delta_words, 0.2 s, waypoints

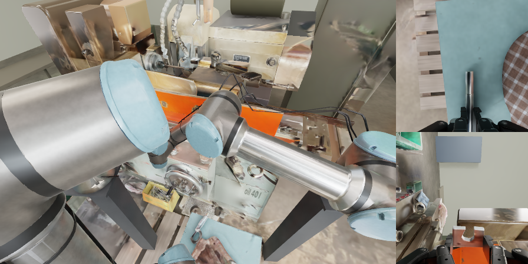R -418 547 653, -80 0 60, 0 -100 0, 46. L 0 779 -27, 0 100 0, 44 0 90, 11. Camera 887, -3 71 70, 100 4 0

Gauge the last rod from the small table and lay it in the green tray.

R right 0 close 41 L up 44 tipaway 0 close 11
